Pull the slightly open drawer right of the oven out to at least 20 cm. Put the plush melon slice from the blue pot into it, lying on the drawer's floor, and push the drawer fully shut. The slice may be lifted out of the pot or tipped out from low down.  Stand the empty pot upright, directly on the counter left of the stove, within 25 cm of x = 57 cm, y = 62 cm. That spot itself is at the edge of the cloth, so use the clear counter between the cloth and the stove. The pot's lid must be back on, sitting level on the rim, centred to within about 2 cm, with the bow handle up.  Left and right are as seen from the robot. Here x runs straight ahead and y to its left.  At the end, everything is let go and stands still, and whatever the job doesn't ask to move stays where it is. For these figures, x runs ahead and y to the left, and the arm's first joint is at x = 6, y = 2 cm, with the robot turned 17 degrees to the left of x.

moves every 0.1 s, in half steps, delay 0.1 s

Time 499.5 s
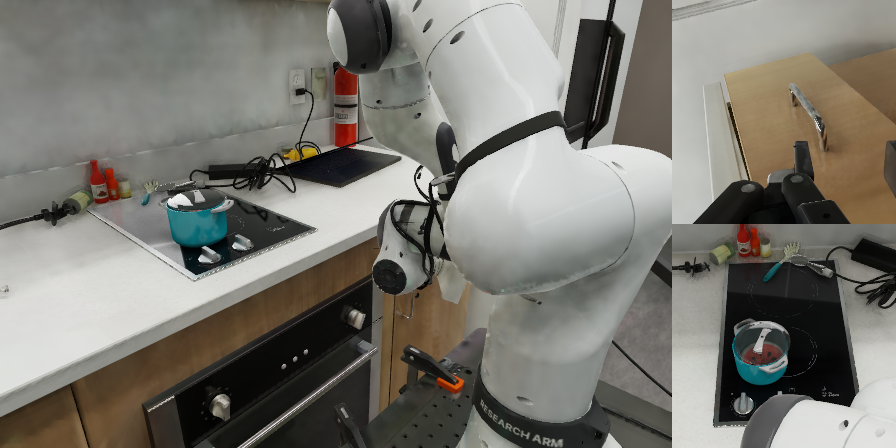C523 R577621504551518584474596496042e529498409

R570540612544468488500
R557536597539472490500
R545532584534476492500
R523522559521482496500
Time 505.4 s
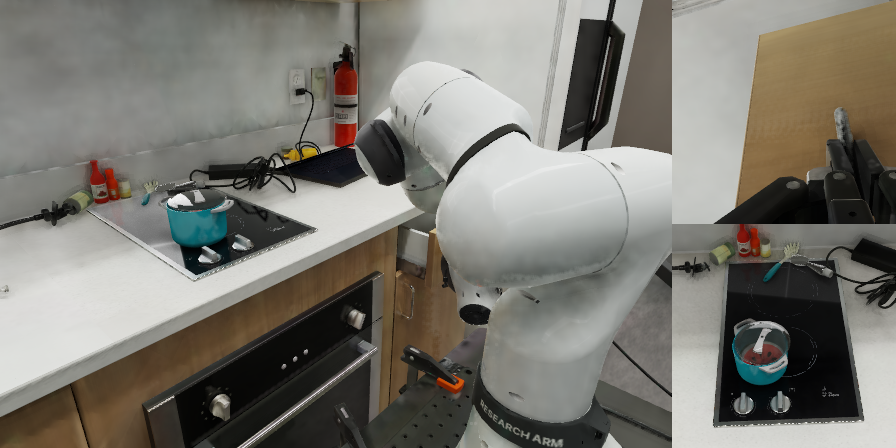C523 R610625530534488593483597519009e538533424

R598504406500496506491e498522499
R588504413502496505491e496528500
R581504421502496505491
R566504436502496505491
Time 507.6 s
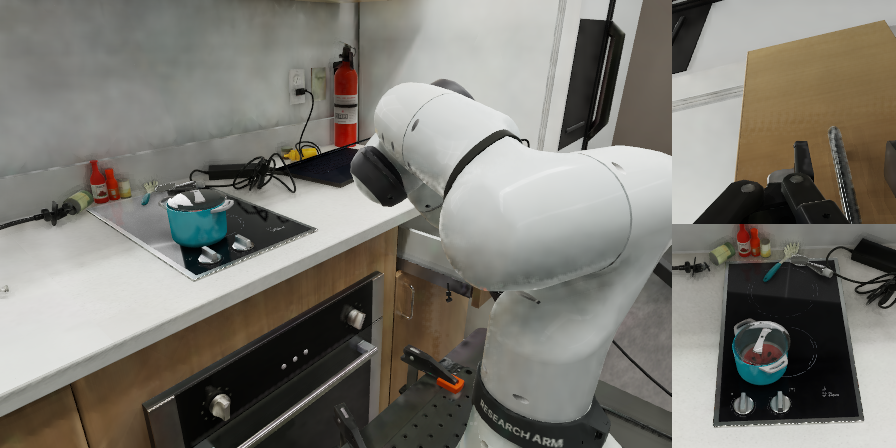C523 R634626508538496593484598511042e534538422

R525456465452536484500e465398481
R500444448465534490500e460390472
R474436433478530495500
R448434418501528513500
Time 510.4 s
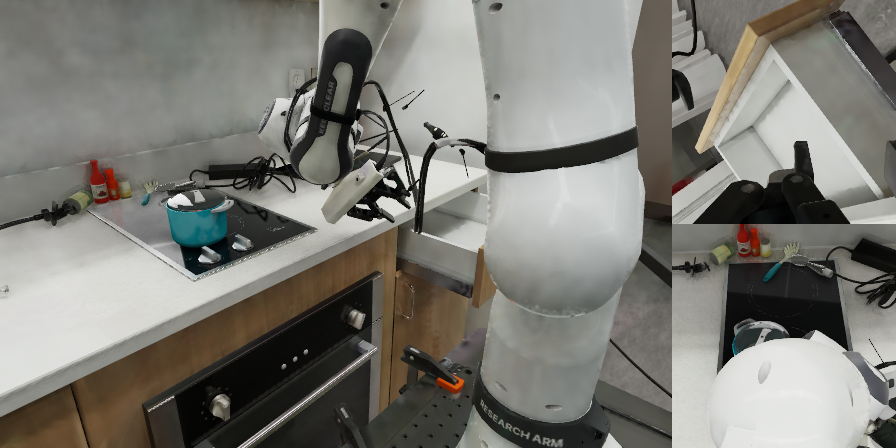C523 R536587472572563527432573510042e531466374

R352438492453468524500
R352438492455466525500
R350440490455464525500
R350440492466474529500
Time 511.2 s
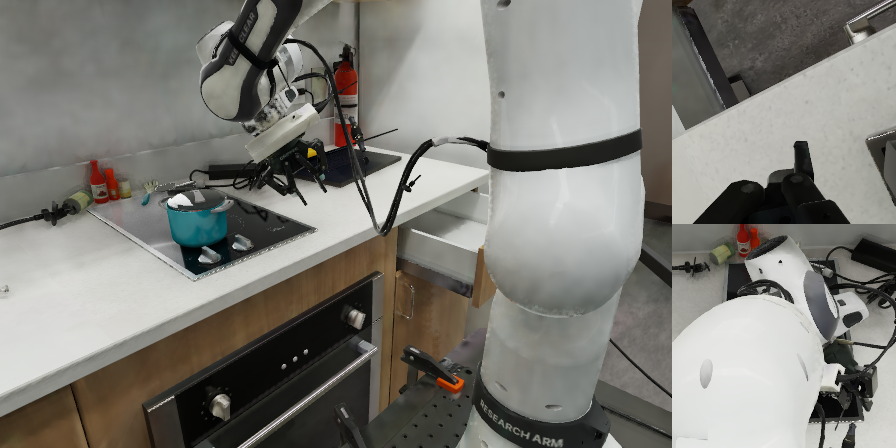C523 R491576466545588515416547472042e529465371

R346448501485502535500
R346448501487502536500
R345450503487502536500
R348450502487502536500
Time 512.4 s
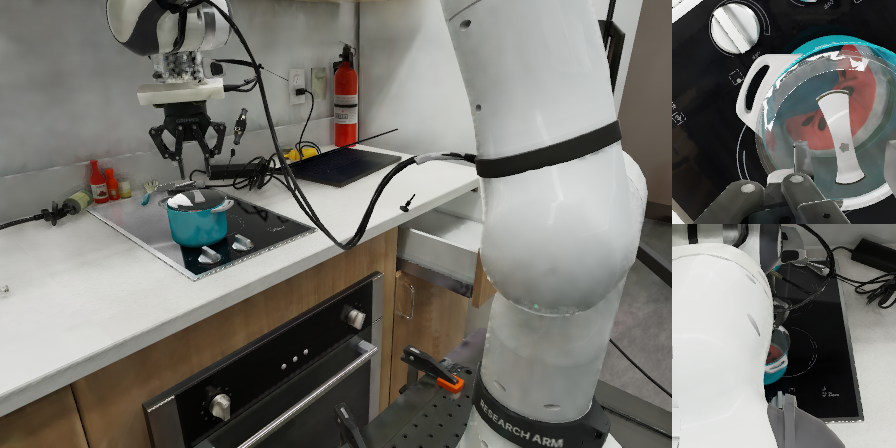C523 R436564460504600501403504477042e519473376

R488474512498496506500
R491472511498496506500
R491472511498496506500
R492476510498496506500
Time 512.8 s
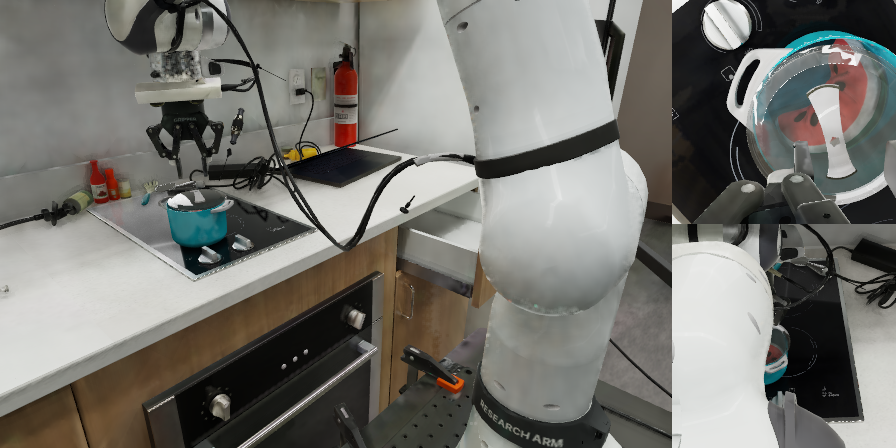C523 R435564460503600501403503477042e518474377

R495484507
R497494503
hold
R499504497
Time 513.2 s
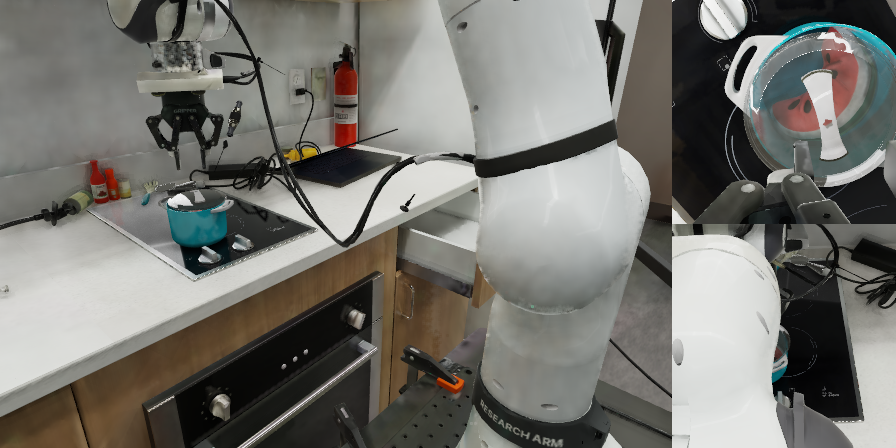C523 R434560461501600500403501475042e519474378

R501504498
hold
hold
hold
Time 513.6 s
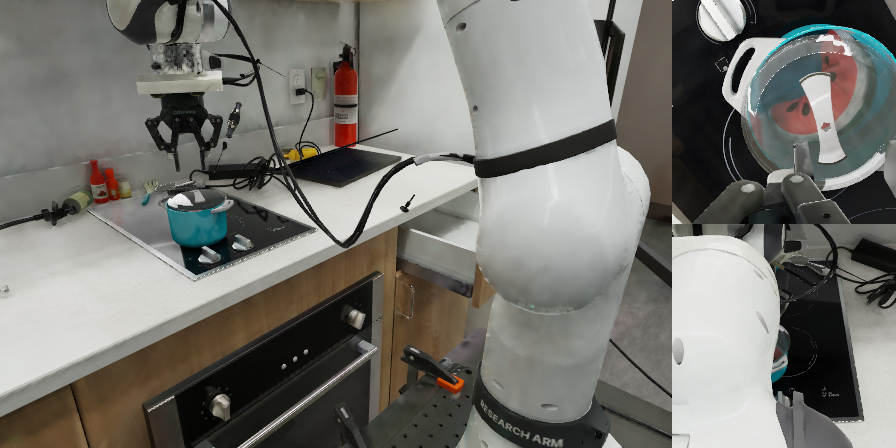C523 R434561461501600500403501475042e519474378

hold
R504512502500490500500
R506524500500478500500
R508540501500468500500
R508552501500462500500
R506560500502470501500
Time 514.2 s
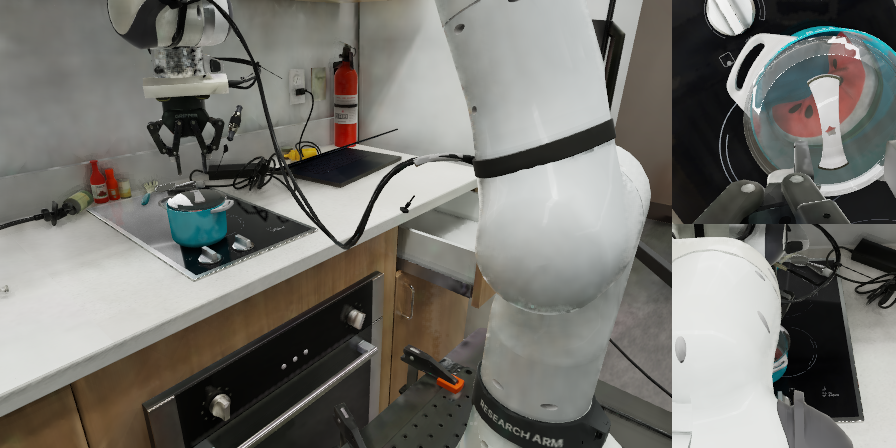C523 R435564461502600499407501464042e518475379

R504562500504478502500
R504554500504488502500
R504544500504494502500
R504526502
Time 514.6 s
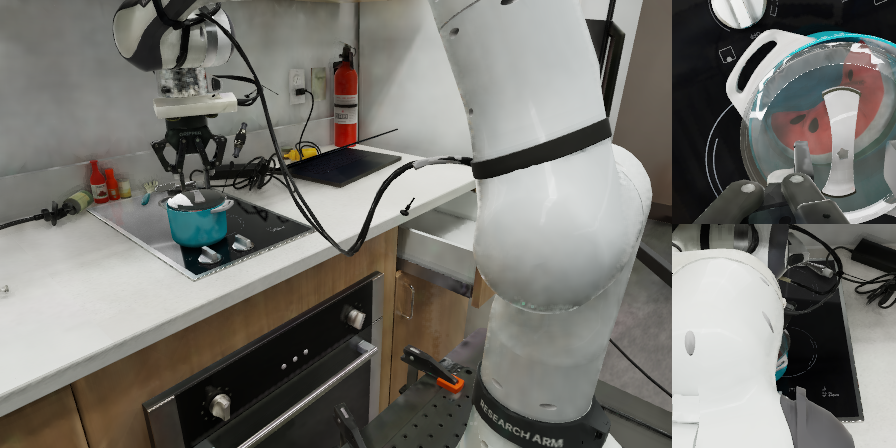C523 R435572461502600498411501455042e517476380

R502514501
R502506501
R502504501
R502504501
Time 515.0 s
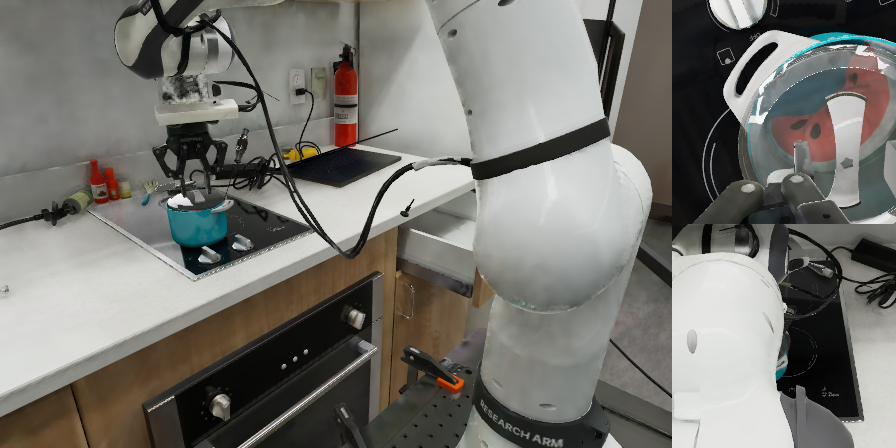C523 R435574461502600498411501454042e517476381

R504504502
R504504500
R507502499
R508500497
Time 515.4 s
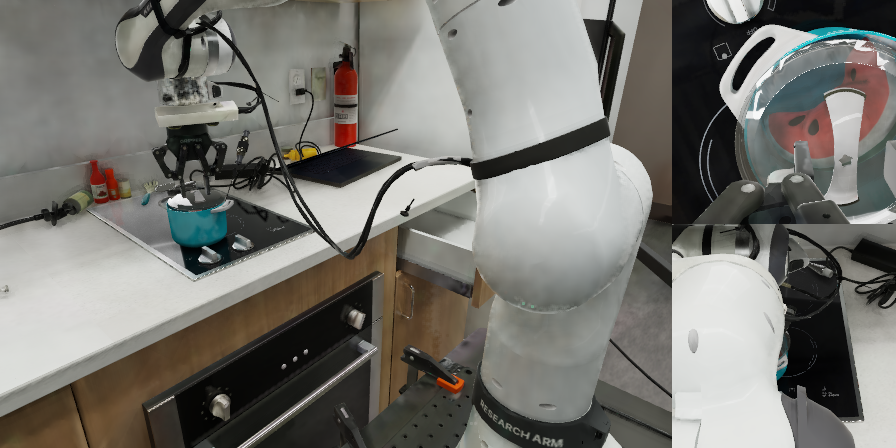C523 R435574462501600499411500454042e517476381

R508500497
R508500497
R505500498
hold
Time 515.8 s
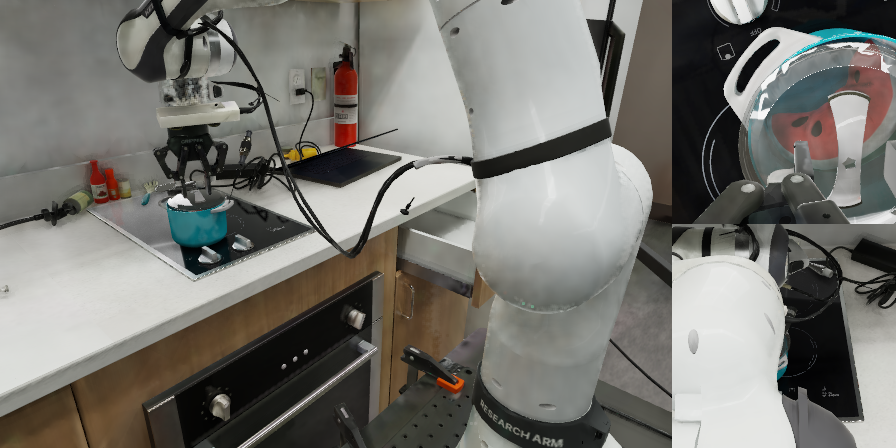C523 R435574462501600500411501454042e518476380

hold
hold
hold
R498500499500500500460
R498500499500500500460
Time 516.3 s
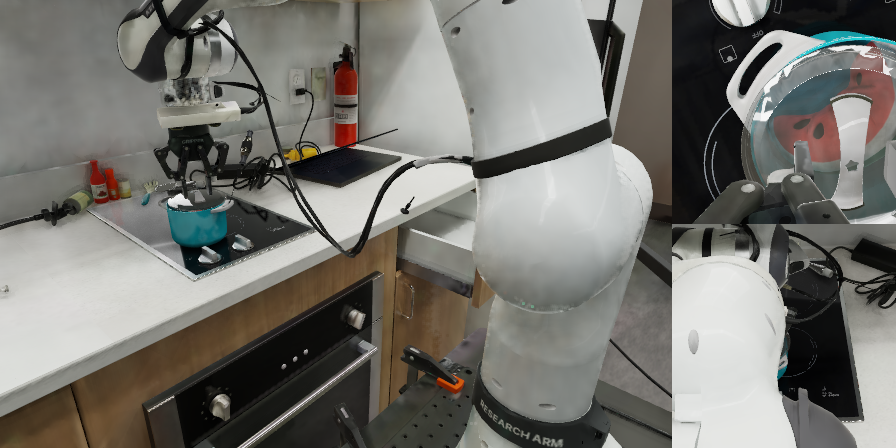C523 R436574461501600500411501454041e518475380

R498500499500500500460
R498502499500500500470
R499504497500500500479
R500504500500500500488
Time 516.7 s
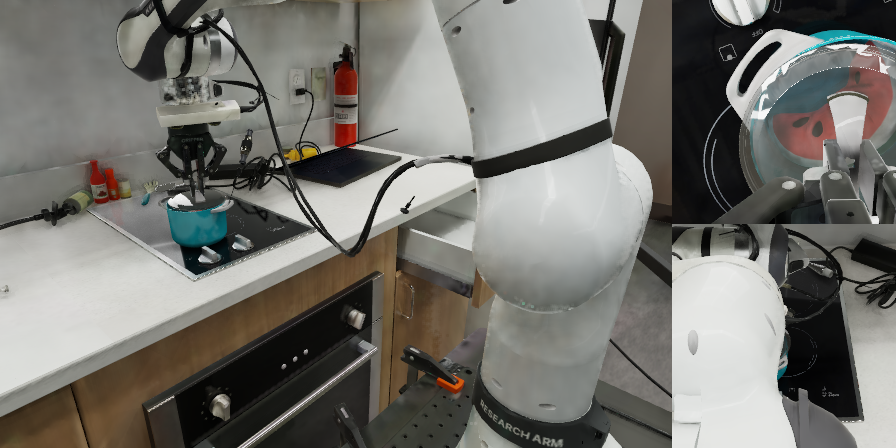C523 R435574461501600500411501453012e518475380

R500504500500500500488
R500504500500500500488
R500504500
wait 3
R500480496
R499458491
R496452453
R492448416
R491458381
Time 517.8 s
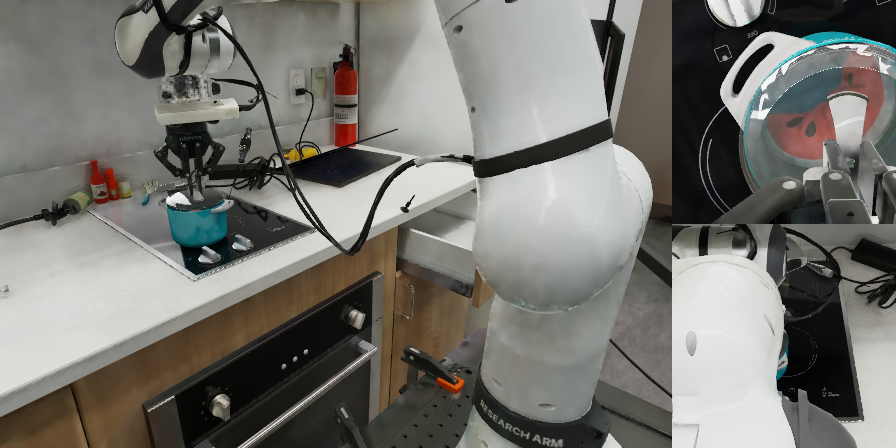C523 R434572459500600500412500453012e519474378

R491470360
R494480354
R494486359
R496490364
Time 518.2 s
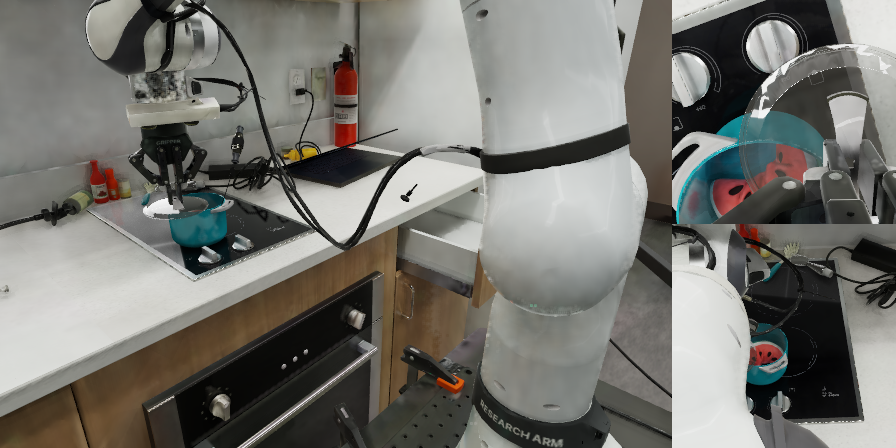C523 R431571439502600499412501452012e522469371

R496490368504506502490
R496502375504506502490
R495512381503506503490
R495540403503504503490
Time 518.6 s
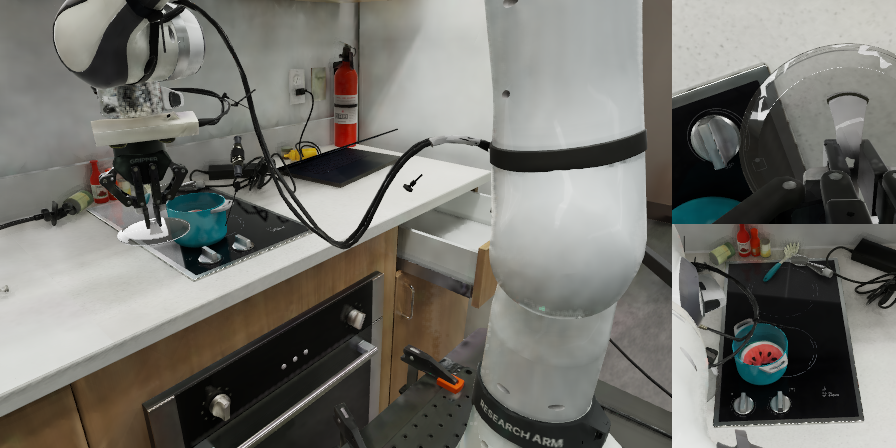C523 R429573418502600498412501452012e526465364

R496564422503504503490
R497576451504504502490
R497580471504506502490
R491568490504506502490
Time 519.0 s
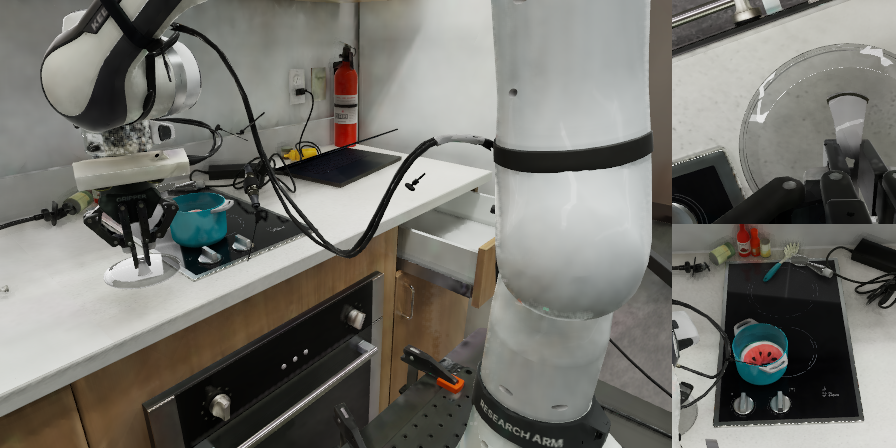C523 R430584404502600499413501451012e526464361

R487558501504506502490
R484538508504506502490
R480524511
R480508511
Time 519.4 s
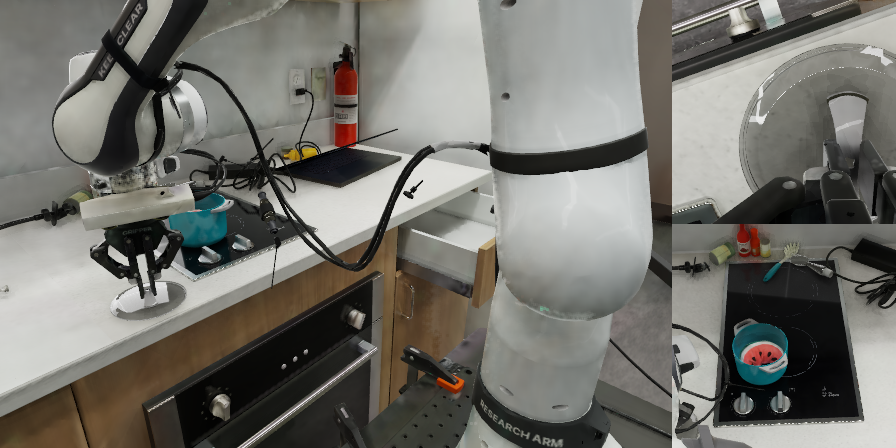C523 R431595402502600499412501452012e523466362

R480502511
R480502511
R480502511
R480502511
R480502511
R481502509
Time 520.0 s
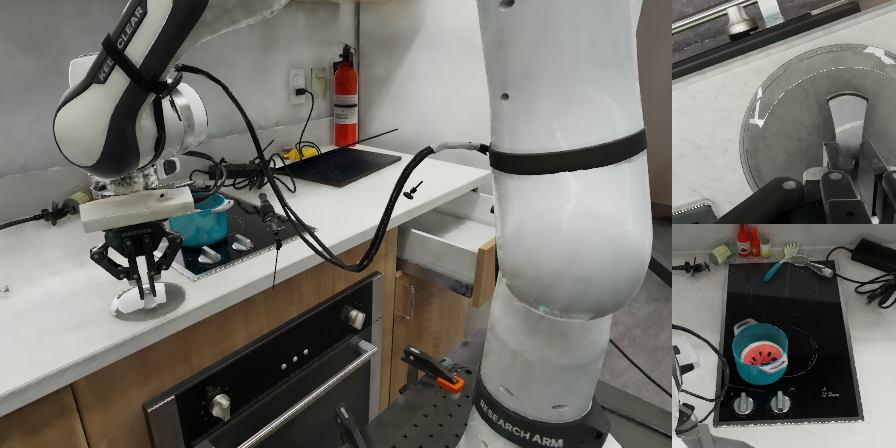C523 R431595402502600499412501453012e522466362

R483502510
R484502508
R485502509
R485502509500502500540
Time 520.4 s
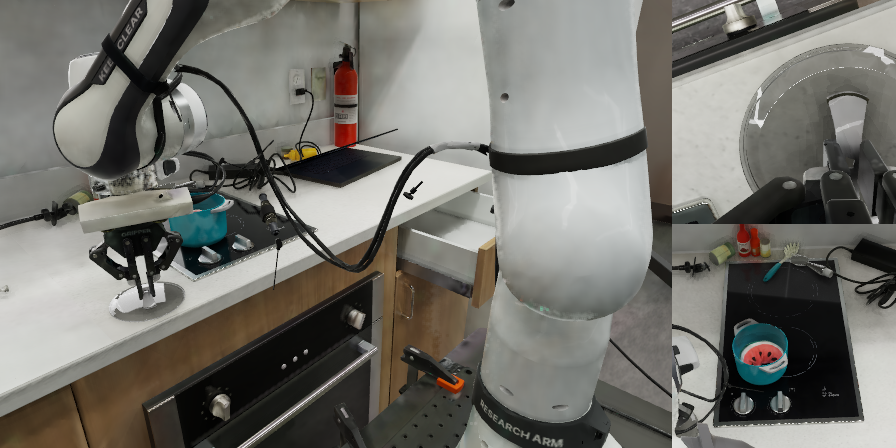C523 R430595402501600500412501453012e522466362

R485502509500502500540
R486500507500500500540
R491500505500500500532
R497476507500500500523
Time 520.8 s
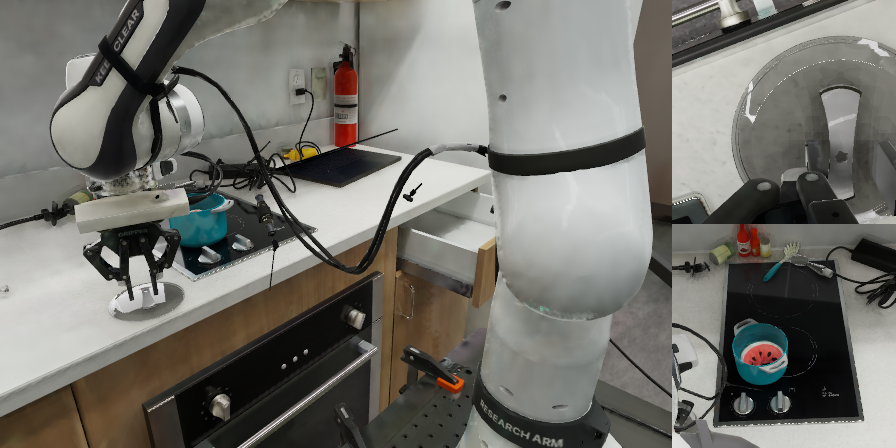C523 R429595403501600500411501454035e521466362

R502452512500500500515
R504410517500500500506
R509376519
R517356537499502497500
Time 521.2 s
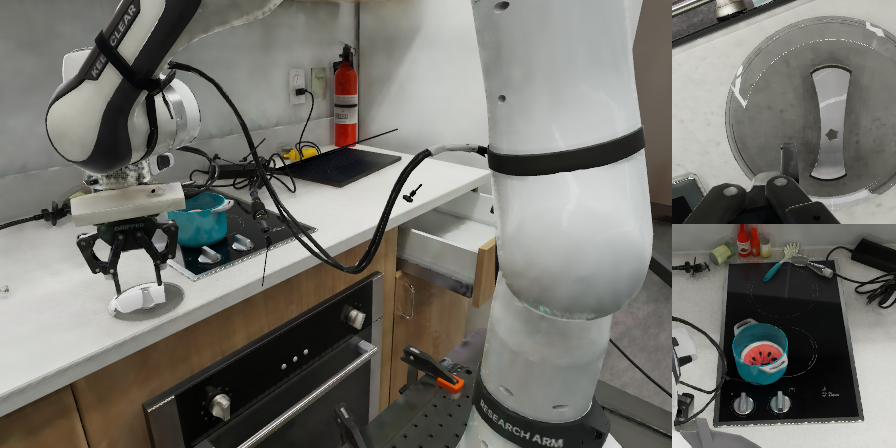C523 R427592405500600501411500454055e522466362

R523350553499506497500
R528376574496522498500
R530406588496538498500
R528444605496550498500
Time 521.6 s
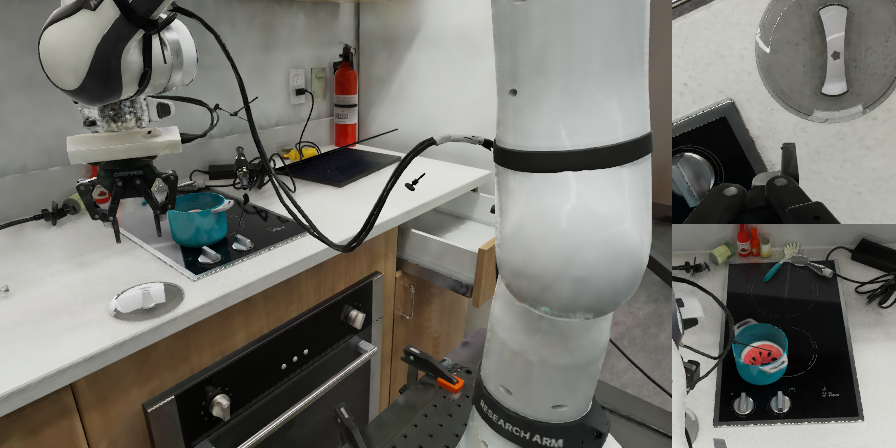C523 R427574414500600502408501461055e526464362

R525468612494556498500
R518484618494558498500
R512492622492558499500
R506494622491558501500
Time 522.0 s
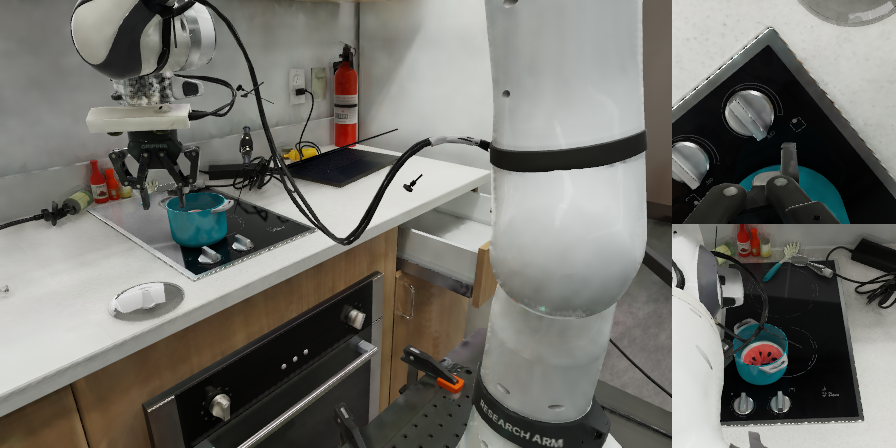C523 R432569433501600503401501488055e526465366

R505492619491558501500
R501488607491552501500
R499486595491546501500
R497486575493538501500
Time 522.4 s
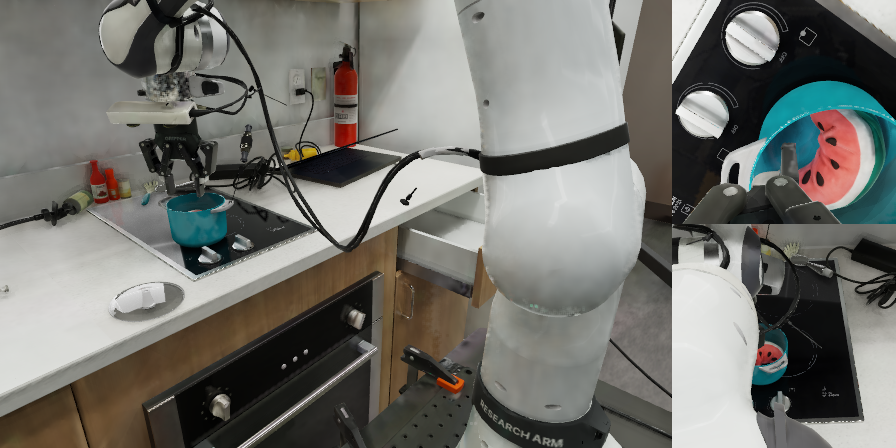C523 R434571452501600503401501517055e520471373

R496484561493532501500
R495484533493522501500
R494482510491512501500
R493482495490506502500
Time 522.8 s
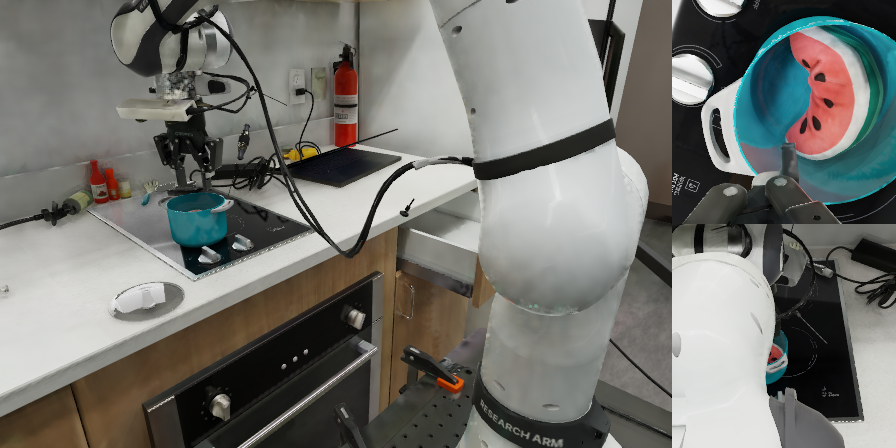C523 R434571463502600503405501532055e517475378

R496480490492502503500
R498480488492502503500
R501480487493502501500
R502482490493500501500
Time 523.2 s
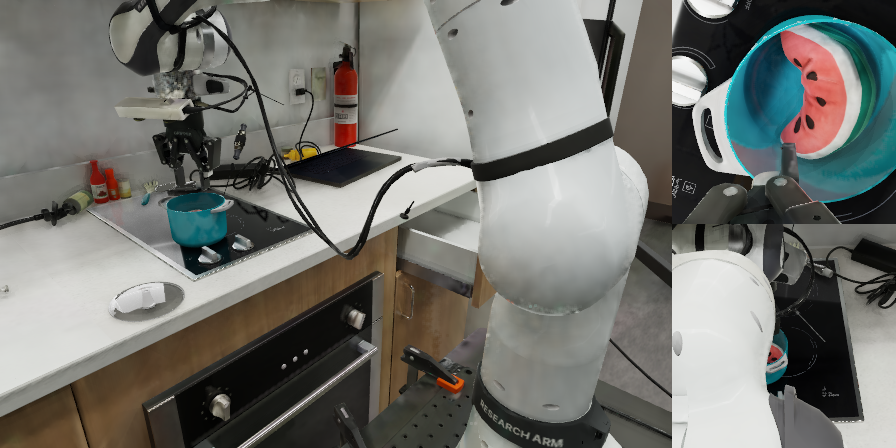C523 R433571463502600502406501533055e516476379

R503486493
R504492495
R504498495
R504500495
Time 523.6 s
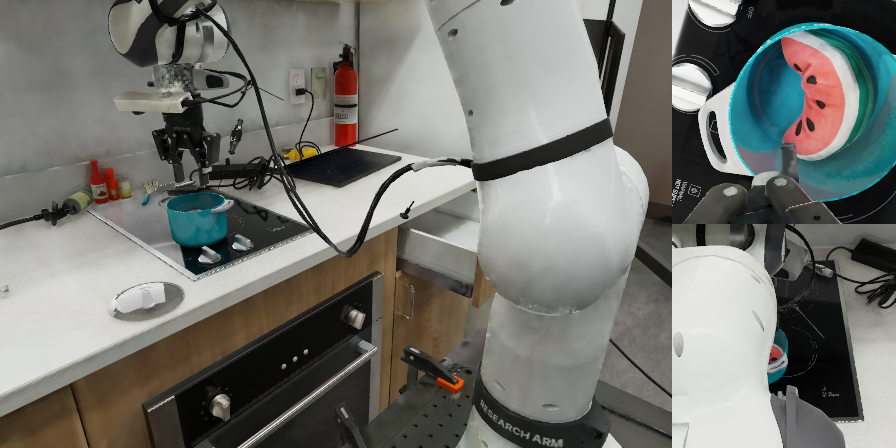C523 R433569463501600499406501534055e516476379

R502500494
R502500496
R502500496
R502500496
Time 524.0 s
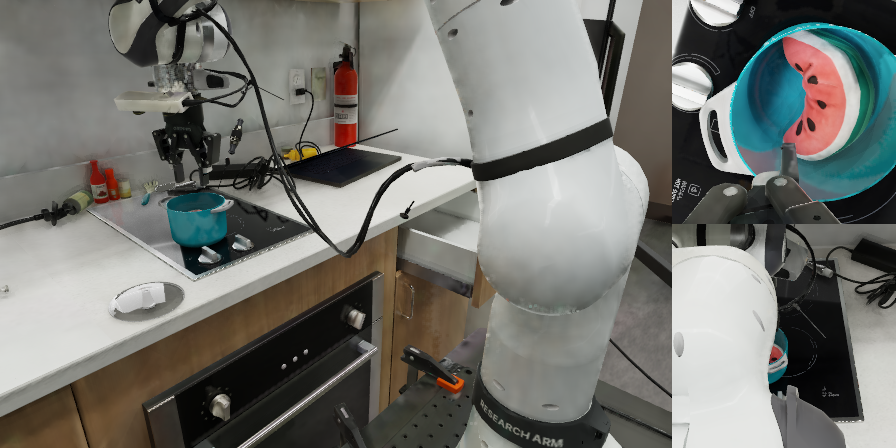C523 R434569462501600499406501533055e516476379

R502500496
R502500496
R502500496
R503500497
R503500497
hold
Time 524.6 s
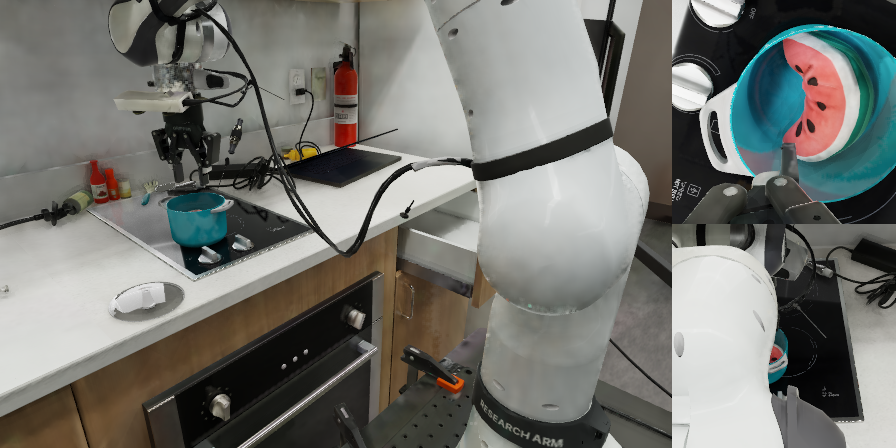C523 R433569462501600499406501533055e516476379

hold
hold
hold
hold
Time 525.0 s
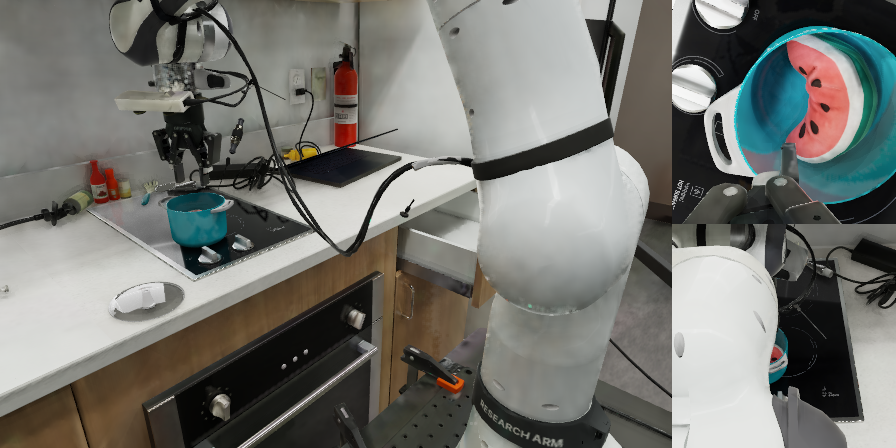C523 R434569462501600499406501533055e517476379

hold
R498520499501500503500
R497542497502500505500
R496566494503500508500
R496582494505500509500
R497578497503500508500
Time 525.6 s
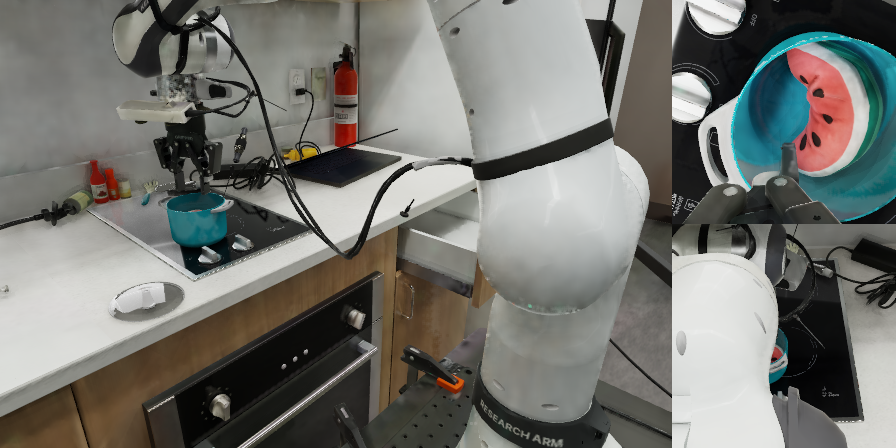C523 R434574461499600499406500533055e517476379

R496572498
R494554504
R492544510
R491534511
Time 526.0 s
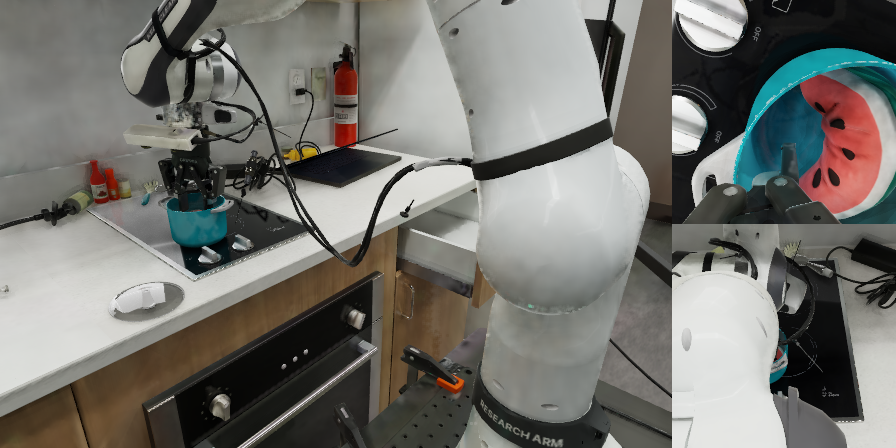C523 R435584459498600499406498533055e516476379

R488530512
R488524512
R488518512
R488514512
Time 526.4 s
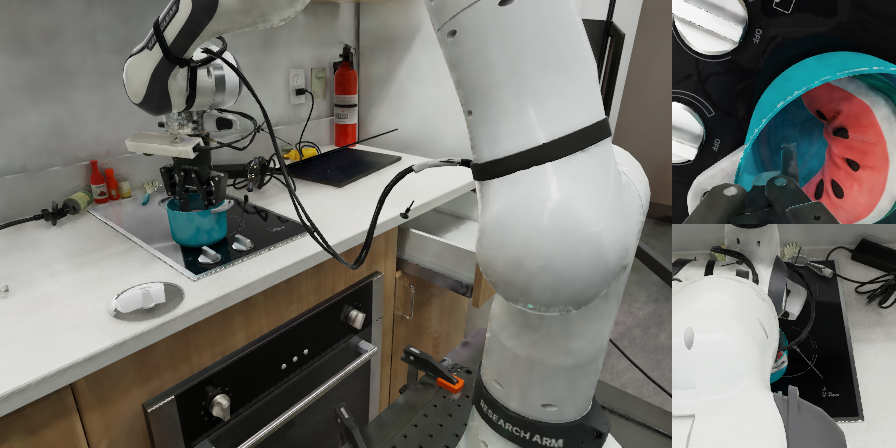C523 R435587459498600500406498533055e516477380

R488512512
R488512514
R488512514
R488512512
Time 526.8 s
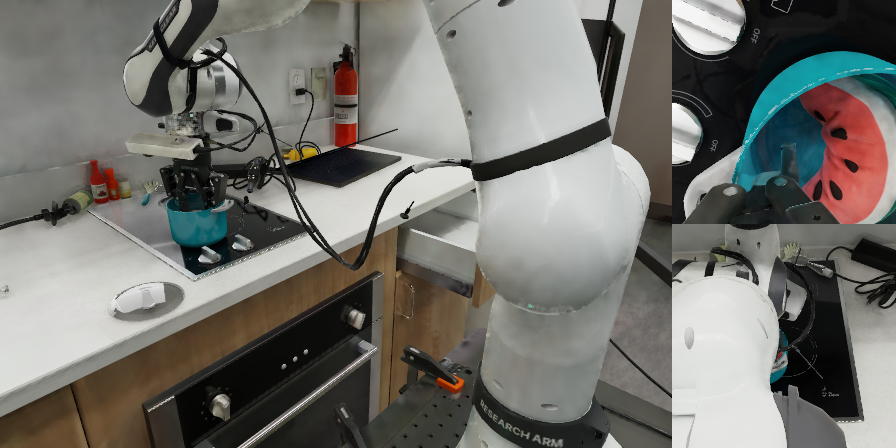C523 R435587459497600500406497533055e516477380

R492508510
R492502508
R493502506
R494502504
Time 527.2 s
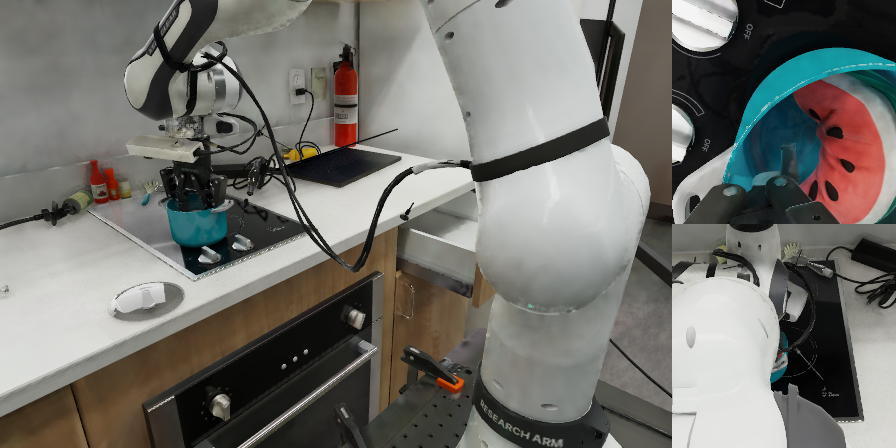C523 R434588460496600500406496533055e515477380

R497502503
hold
hold
hold
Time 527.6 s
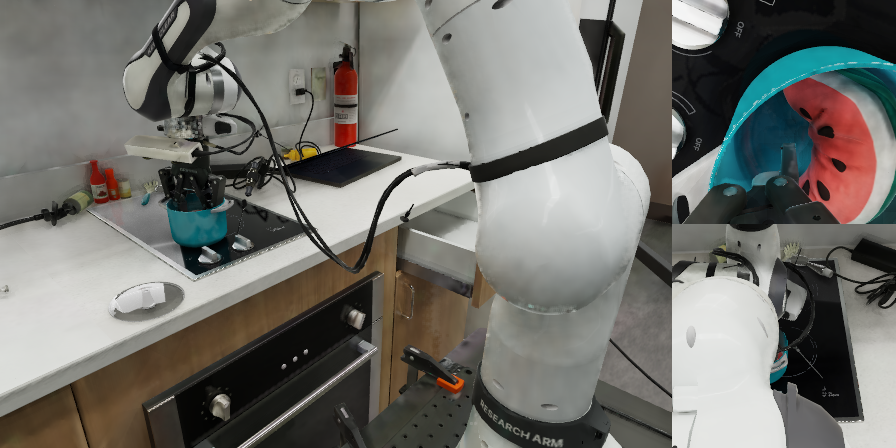C523 R433588461496600501406496533055e515478381

hold
R500502500501500498460
R497504501501500498460
R495506502501500498460
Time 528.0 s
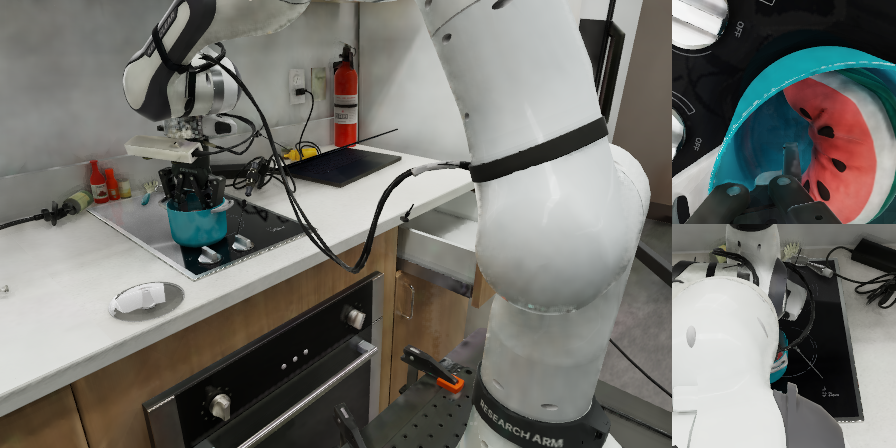C523 R433589461496600501406496533048e515478381

R492504503501500498460
R493508501499500497467
R494510500499502497477
R498510499499502497486
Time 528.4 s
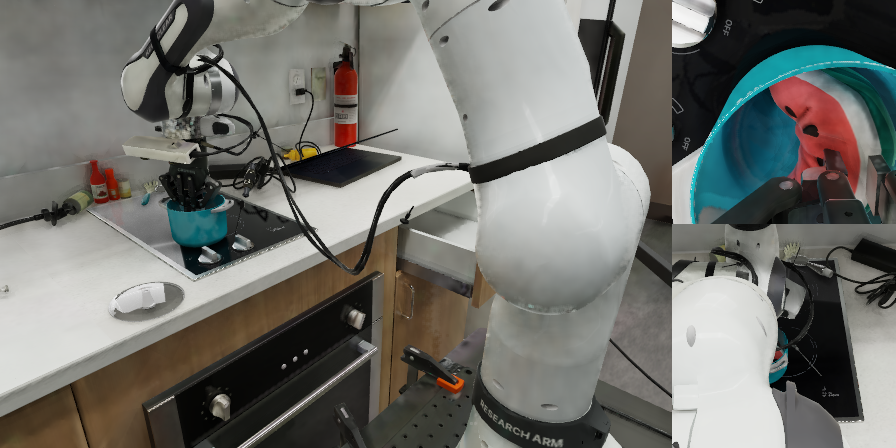C523 R432589461496600501406496533014e514479381

R501508498499502497486
R502506496499502497486
R502506496
R502506496
R502506494
R502506494
R502506494
R502506494
R502506494
R502480494
R504454495
R504410495
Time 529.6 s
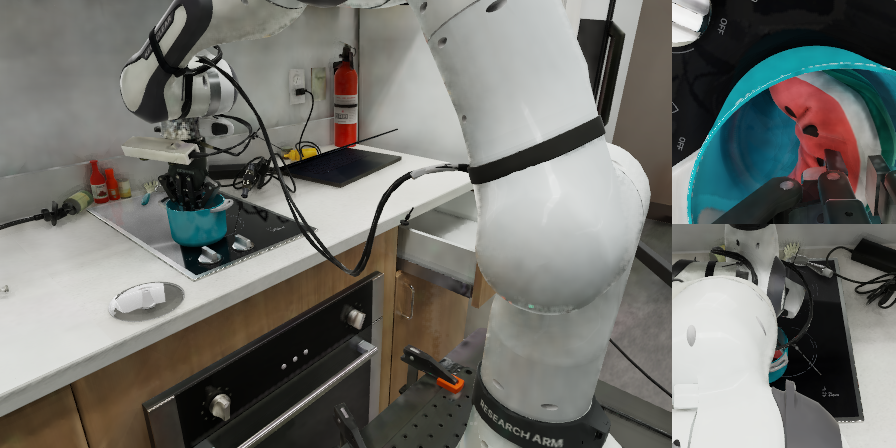C523 R431589462496600501406496532014e514479381

R503368497
R515338500
R529322503
R577366519502514496490
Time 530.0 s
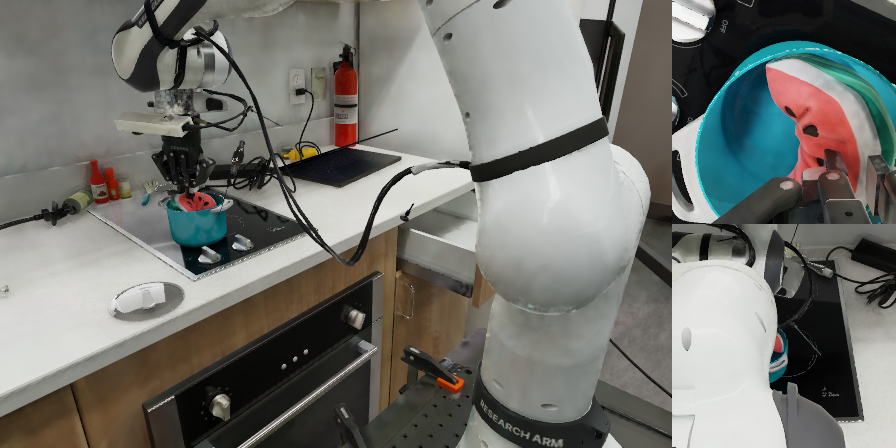C523 R430575462496600499405496532014e516477380

R620416535502522496490
R652466546500528494490
R669494547500530494490
R674504540500530494490
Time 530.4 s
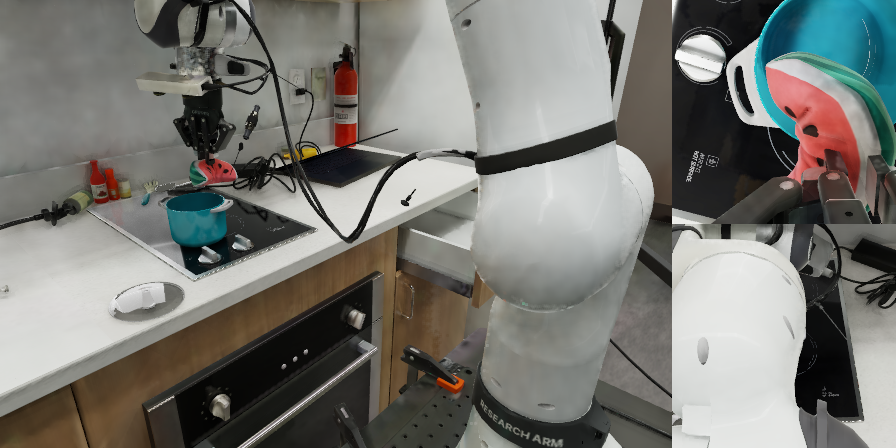C523 R443563469496600499409497541014e523472379

R667500535502530494490
R662496533503528497490
R658496531505528498490
R658498531505528498490
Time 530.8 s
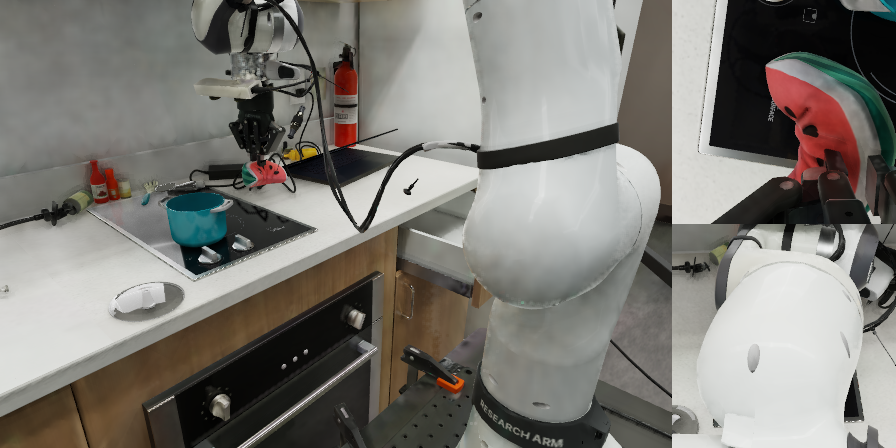C523 R467566478499600497416501554014e529469380

R658502531505528498490
R657506529505528498490
R655510528505526498490
R655512528509516489490
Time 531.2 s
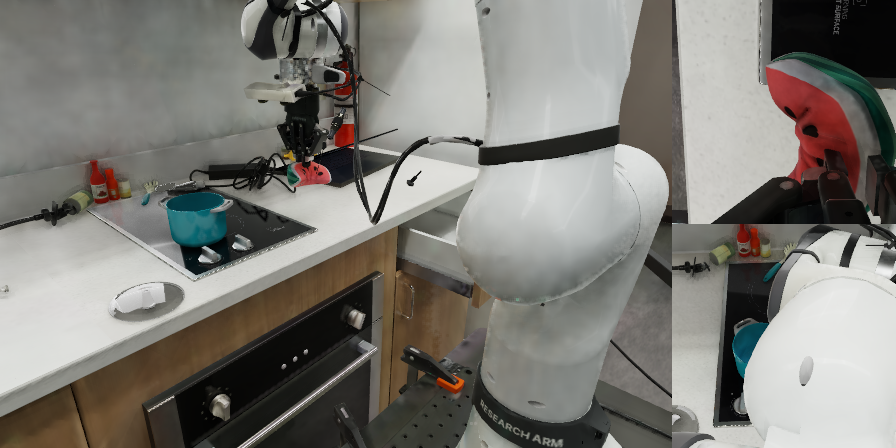C523 R490569485501600497424502565014e535468381

R653514529515506480490
R651518528518498473490
R648520525519496471490
R648524525519494469490
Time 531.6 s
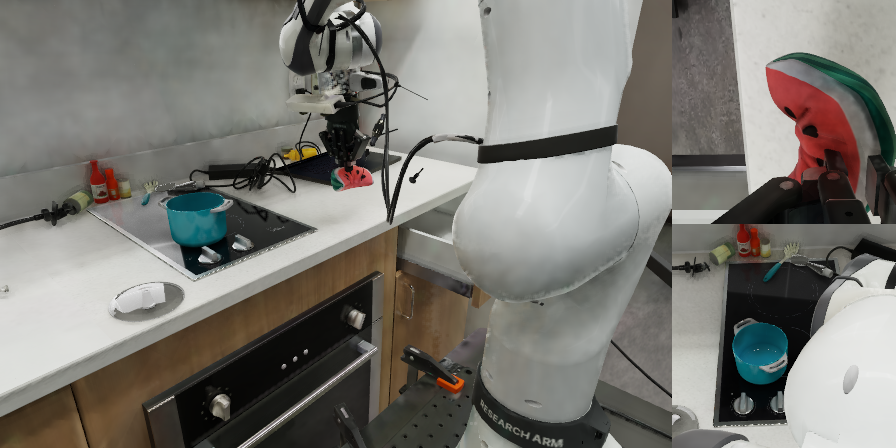C523 R513573492511599502428507569014e538467382

R649528527519496469490
R649532527519496469490
R646536528519496469490
R645538532519496469490
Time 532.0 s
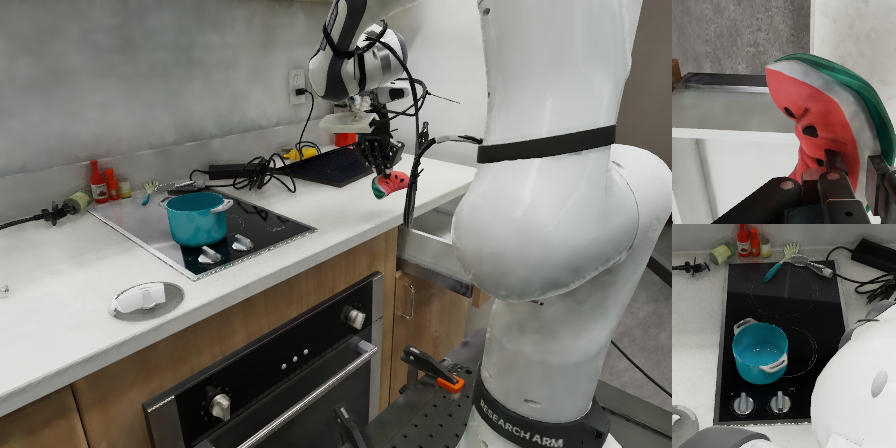C523 R536579498528596509428514568014e540468384

R644538534519496469490
R642540533519496469490
R641540535519496469490e480524528
R633552534519494469490e468536536
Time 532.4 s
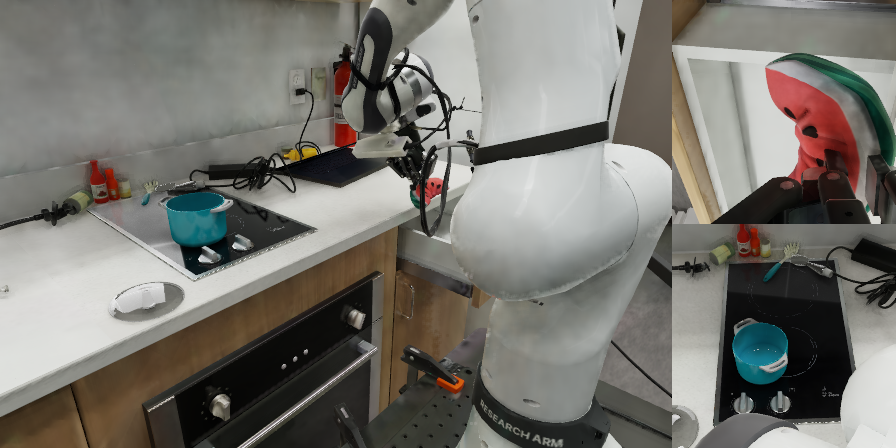C523 R558586503543589517430521568014e539471388

R627562533520494467490
R597590527514490486490
R572614524510488506490
R547624517504486521490
